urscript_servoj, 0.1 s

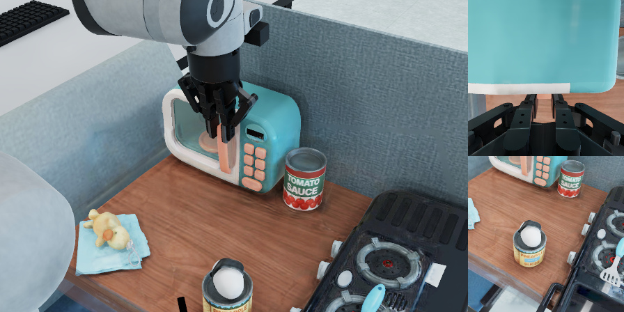R joints 4 5 6 -146 -4 157 -34, 472 78 127, 10 0 -100, 2 -100 0, 17. Camera -112 -348 613, 66 45 -60, 57 -82 0
servoj([0.0612, 0.0839, 0.1009, -2.5521, -0.0632, 2.7315, -0.5888])
rq_move(204)

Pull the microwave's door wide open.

servoj([0.0675, 0.0576, 0.1013, -2.5830, -0.0544, 2.7326, -0.5214])
rq_move(255)
